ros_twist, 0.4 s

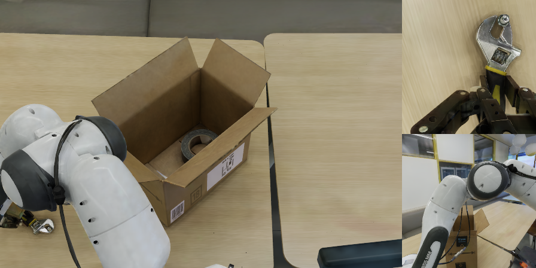R 360 489 20, -3 -17 -98, -98 22 -1, 27. Camera -196 -58 1300, 57 5 -82, 9 -100 0

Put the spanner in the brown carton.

twist: {linear: {x: 0.008, y: -0.021, z: 0.140}, angular: {x: -0.01, y: 0.01, z: -0.14}}
gripper: {position: 0.000}
